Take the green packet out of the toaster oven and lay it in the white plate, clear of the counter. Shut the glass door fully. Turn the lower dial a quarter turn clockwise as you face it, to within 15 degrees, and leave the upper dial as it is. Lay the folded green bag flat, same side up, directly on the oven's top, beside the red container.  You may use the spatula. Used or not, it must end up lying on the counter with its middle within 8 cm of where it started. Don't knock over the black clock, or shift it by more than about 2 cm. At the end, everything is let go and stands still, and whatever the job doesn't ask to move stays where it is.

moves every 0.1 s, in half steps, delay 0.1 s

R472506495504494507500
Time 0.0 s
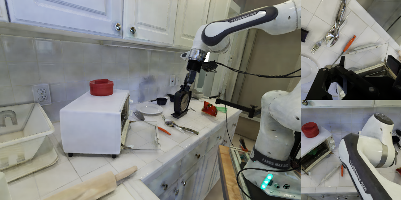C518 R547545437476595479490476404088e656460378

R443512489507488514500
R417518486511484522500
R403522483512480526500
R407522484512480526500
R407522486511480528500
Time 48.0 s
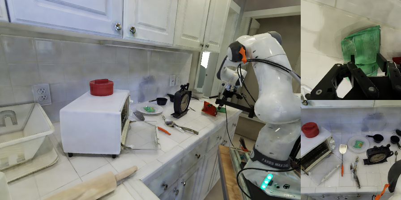C518 R652600539474596511453497412051e621482437

R505512503494502492500
R505508503494502492500
R505504505494504492460
R503502505494504492460
R503502503494504492460
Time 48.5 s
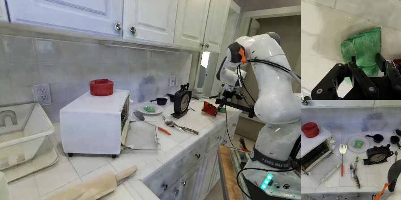C518 R652601539475596510453497412043e621483437

R503504503494502492461
R505504503495502495470
R504504501497502495479
R504504499497502497483
R505504497498500499482
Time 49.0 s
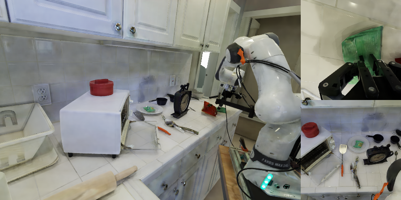C518 R652601540477597509452497413018e620484438

R505504497498500499482
R505504497
R503504497
R503502497
R501502498
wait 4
R500490500
R501478502
R501460504
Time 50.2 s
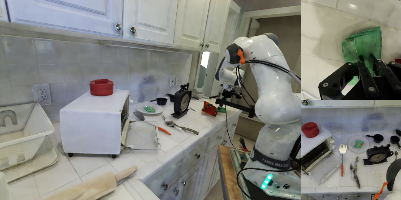C518 R652601540478597508451496413018e620484438

R500442508
R494420513
R490402514
R482384512505500503490
R479374509505500505490
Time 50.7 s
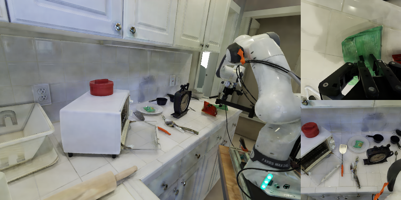C518 R655594541480598506451495413018e621483437

R476376506505500505490
R476380504505500505490
R479400503505500505490
R479418501
R482444499
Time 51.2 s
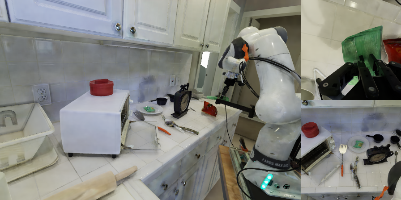C518 R654576542479598507451496413018e622478432

R482462499
R482472499
R484476500
R486478498
R490482497
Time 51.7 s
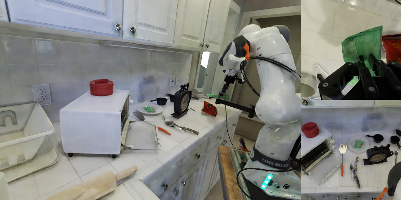C518 R652572542479597507451496413018e622476430

R495490497
R497498495
R499504496
R499506496
R501504498
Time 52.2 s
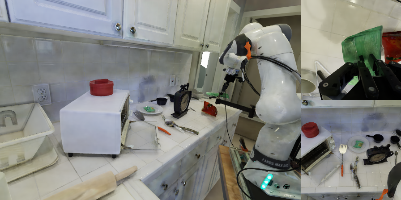C518 R651570542477597508451496413018e622475429

hold
hold
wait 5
R487474503
R472446505
R453408506
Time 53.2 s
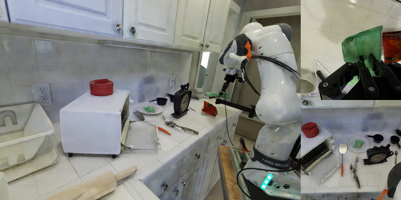C518 R651569542477597508452496413018e622474428

R441380505500498500490
R433362503
R434356501498496501490
R435356495
R438358492
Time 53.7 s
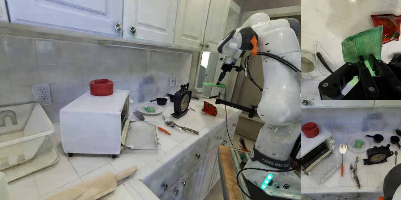C518 R639547543476597510453498411018e622469421

R439364482496496499490
R439366473496496499490
R433388455497496497490
R429408442497496497490
R425444431
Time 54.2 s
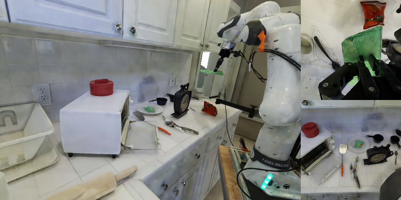C518 R627522539476597510456498410018e623465414

R425472422
R429494417
R450502439
R449506441499500504490
R446508438
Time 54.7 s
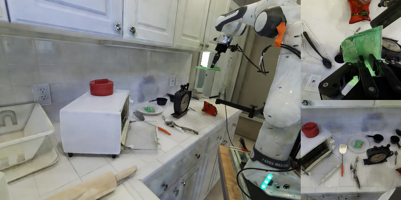C518 R614516527477597508458497410018e627460402

R438508430501500502490
R447504442
R444502438
R445502436
R438504430502500501490
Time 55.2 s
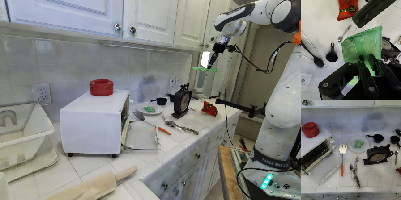C518 R604518516476597507458496409018e633457392

R451504443
R451504442
R450504439
R443504433
R454502446
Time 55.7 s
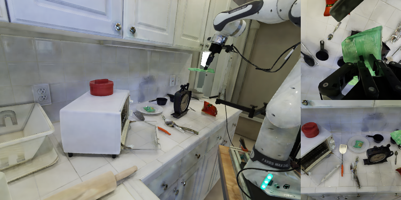C518 R594519504476597507460496409018e639457383

R452502446504502501490
R451504443
R445504436
R456504449
R456502447
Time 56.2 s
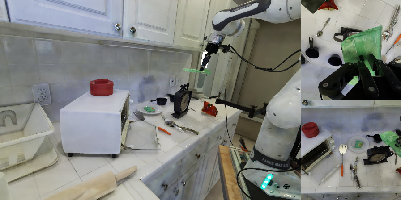C518 R583520493475597507460496408018e644457376

R454504446502502501490
R446504440
R457502453
R455504451
R454506448
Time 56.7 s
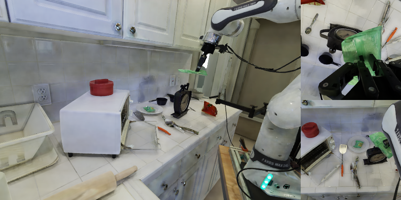C518 R573521482474596507461496408018e647458371

R445508442502502499490
R456506455
R454508455
R452510454
R444514446502502501490
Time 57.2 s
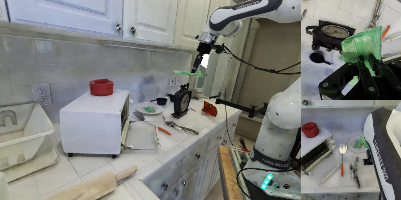C518 R563522471474596507462496407018e649459368

R456512457
R452514456
R448516453
R440520447501502502490
R449516458
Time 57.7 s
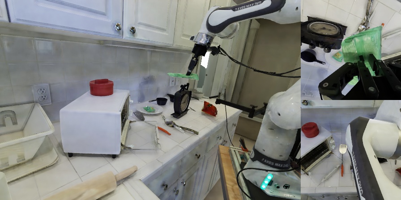C518 R554525461475596508463498407018e651459366

R446516455
R442516452498502501490
R434518443
R444514454
R442516454497502503490
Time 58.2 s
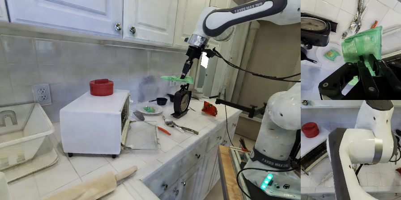C518 R544529450475597509465500406018e651460365

R438518453
R429522446
R439520457
R437522456495502503490
R432524453495502503490
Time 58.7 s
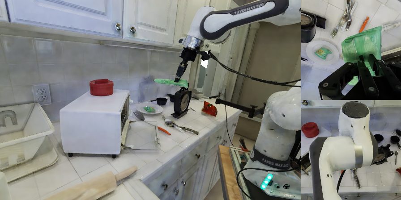C518 R535532440475596510466500406018e649459365

R423526446495502503490
R435522458
R433522455495502503490
R431524455493502502490
R424526445493502502490
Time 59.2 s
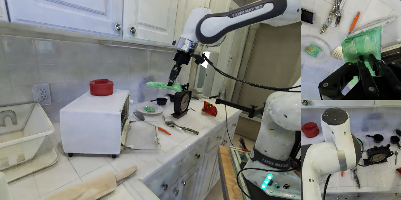C518 R525536430473596510467501406018e646458366

R435522456494502500490
R431522455494502500490
R425520455494502500490
R414520448494502500490
R426516460494502500490
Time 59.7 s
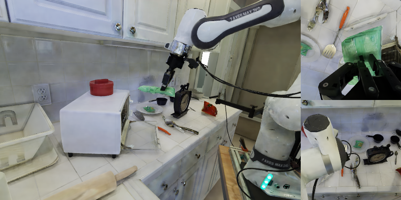C518 R515540420473596510469501405018e642457368

R419514462494502500490
R412514464494504500490
R401514461494504500490
R416512472494504498490
R411510476
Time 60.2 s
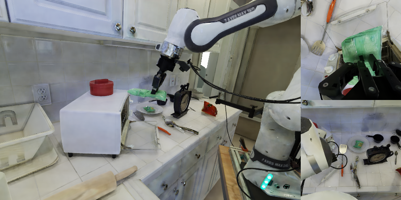C518 R504542411472595509469499405018e634456370

R404508481
R393508476
R408510482
R404512481
R399510482
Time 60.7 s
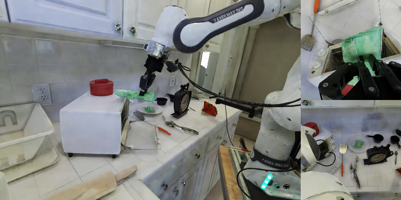C518 R491543404472596508469499405018e624456374

R390510477
R405510483
R403512483
R401514482
R394512478497504497490
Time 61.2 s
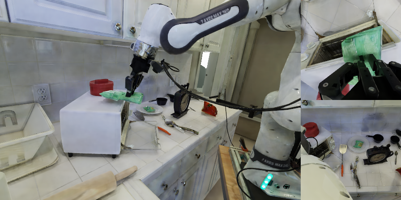C518 R477544399471595509469499405018e612458379

R413514483495504495490
R420518489495504495490
R427520495496504493490
R431520496498504493490
R438520498498504493490
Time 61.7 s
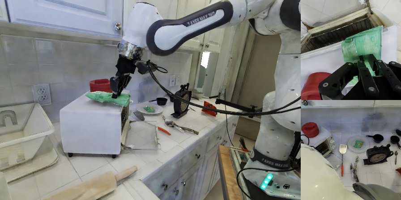C518 R464545394470595508470499405018e602461382

R446522502495504495490
R455524507495506495490
R462524511498506493490
R468524512498506493490
R470522511498504493490
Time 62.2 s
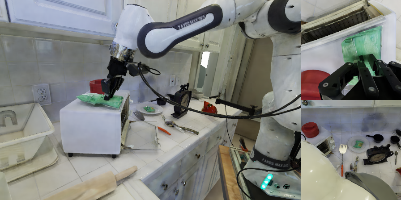C518 R457547392470595508470498405018e595464384

R474522514498504493490
R475524516498504493490
R479522515498506493490
R481520516498506493490
R486516515497506495490
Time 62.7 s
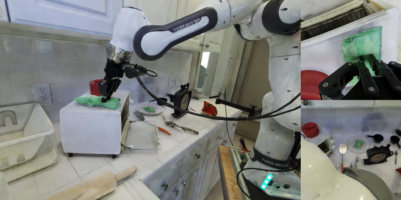C518 R455549392470595507470498405018e592465385

R488512515497504495490
R490512514499504496490
R490510514499504496490
R490510514499504496490
R491508510
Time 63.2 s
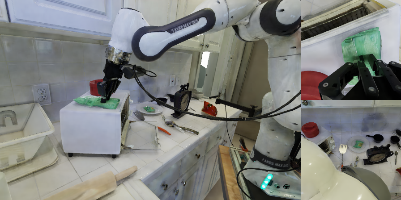C518 R454550393471595507469498405018e591466386

R494506507
R498504501
R502504501
R502504499
R504504499
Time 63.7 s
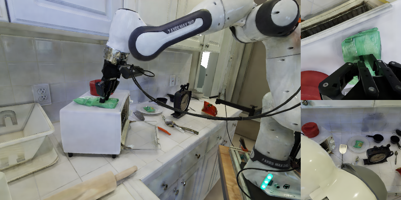C518 R452551394472596507468498405018e589467387

R504502499
R504502499
R504502499
R504502499
R504502499
R504502499
R504502499500500500533
R502502499500500500533
R502502499500500500532
R502498501500500500524
R502498501500500500515
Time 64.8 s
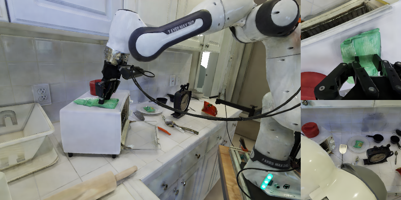C518 R453552394473596507468498405040e589467387

R499496502500500500507
R499494502
R498494501
R498494499
R498494499
R498494499
R498494499
R498494499
R511482499
R525472498500496500500
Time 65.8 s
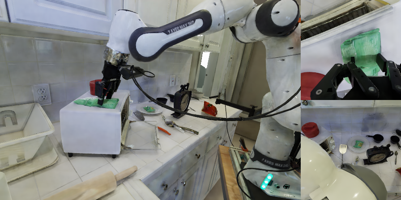C518 R453551394473596508468498405051e590467386

R554466500499488502500
R581468501499480502500
R578480502499482502500
R590490505499478502493
R596500503498472506493
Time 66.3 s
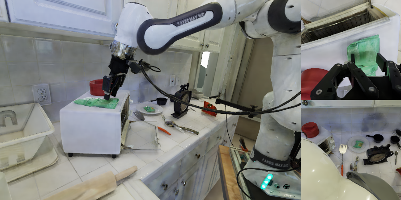C518 R460545395472596507474499403050e597463384

R602506504498466506495
R610514506499464510494
R612518507501462513494
R604522505503464513500
R600536504502464517489
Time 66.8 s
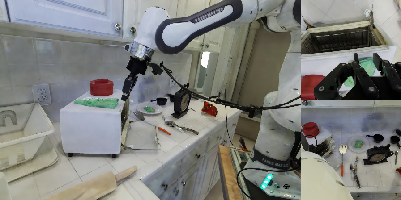C518 R476546395469595500494498400037e612458379

R593548500501462519489
R579546498499468518492
R574554495499468520489
R570560492500468523489
R562556494501470521489
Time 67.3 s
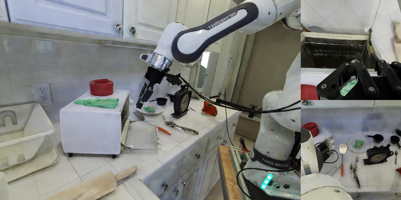C518 R490554395461592491515497401023e624456375

R567560497501474519489
R569560498501478519494
R568560500501480519500
R572562501501484519500
R576562502500488516500
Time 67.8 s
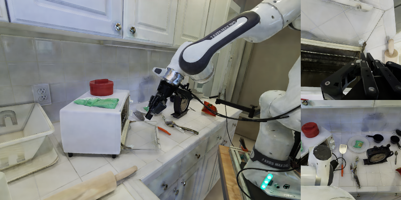C518 R501566393454587482530497405009e629456377

R578562502500490516500
R559542505503494513500
R559542505503494513494
R562546506503494513494
R571556506502494515500
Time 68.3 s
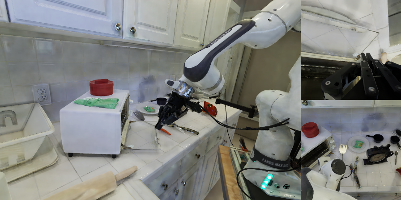C518 R512577392449583477536496407005e632456380

R558544509503496511500
R554552508506496510500
R550558507506496510500
R548564507506496510490
R530574504507498506497
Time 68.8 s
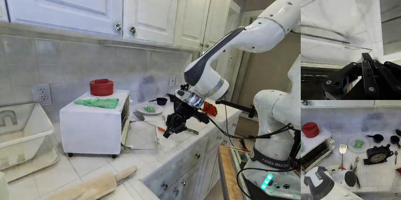C518 R522586391444579474539496408003e631456382

R510576501505496503498
R498568499506496502500
R481556501506498500500
R470542502506500500500
R467534501
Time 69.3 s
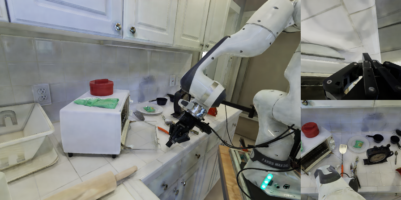C518 R524596389442577473540497408000e623456383

R470530502
R477526502
R479524503
R481520501
R481518501
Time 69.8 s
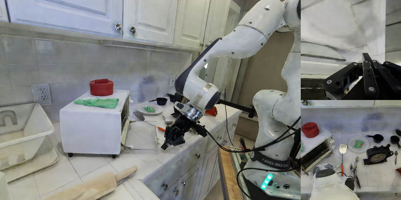C518 R519599387442577473540498408000e615457382

R483516502
R489516503
R495514505
R496512507
R496510507
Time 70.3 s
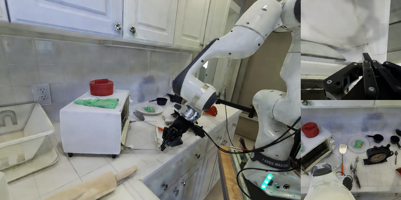C518 R517599386442577473540498409000e612458381

R498510508
R498510508
R498510508
R500508508
R500506508
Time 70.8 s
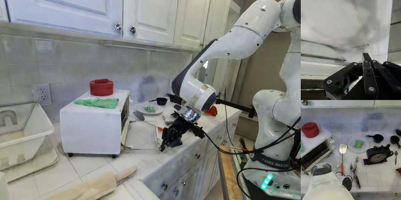C518 R517600386442577473540499409000e611458381

R502502509
R504500507
R505500505
R503498503
hold
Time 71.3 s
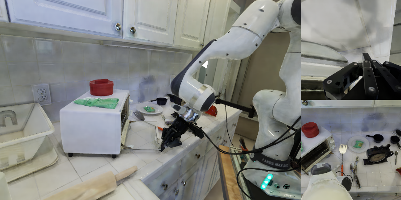C518 R516601387442578475540500408000e610458381

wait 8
R499482498
R494464498498502501500
R486432496497504505500
R479406494494508509500
R461380492488514513500
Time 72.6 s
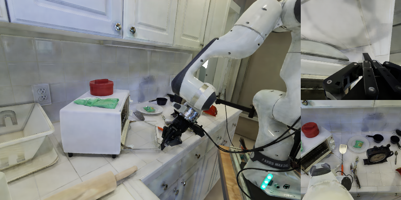C518 R517599388443578476539500408000e613458381

R447362490485518519500
R434360491476528519500
R426366489469534515500
R421380487464540511500
R414394488461542508500
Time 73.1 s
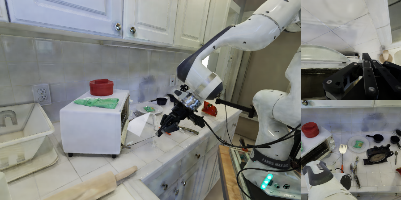C518 R511581388434572478525493403000e626456382

R406410487461542506500
R400420488459542506500
R393432490457542505500
R389444491458542503500
R407464492468532502500
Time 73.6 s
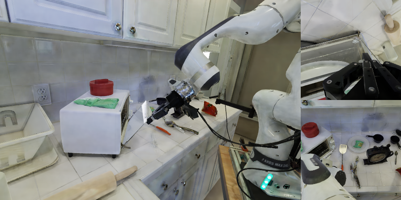C518 R498566387426564479501471404000e627456381

R411476493475526502500
R415486492477524500500
R419490493479522501500
R433494495484516500500
R439500494487512501500
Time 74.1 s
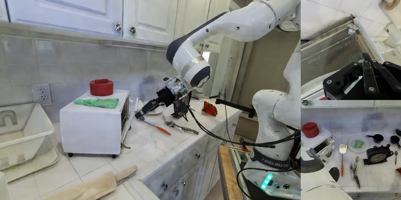C518 R487561387422560482489457410000e621456380

R444502493492508500500
R446502492494506500500
R448502492496506501500
R455504492496504501500
R456504493
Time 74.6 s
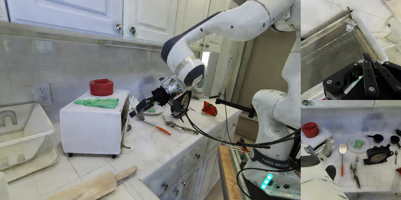C518 R481561387421558483485454412000e616457380

R458506493
R456506493498504501500
R460506494
R467506493
R470506494
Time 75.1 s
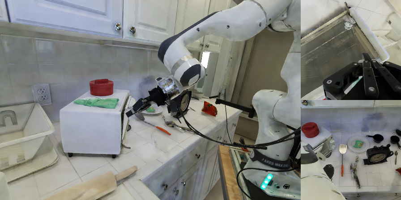C518 R478560387420558483484453413000e614457379

R475506493
R477506494
R477506494
R481506495
R486506496
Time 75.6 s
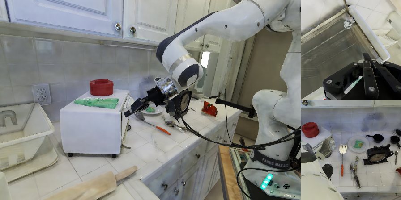C518 R476560386420557484484453413000e612458379

R492504498
hold
hold
R501498504
R501498504
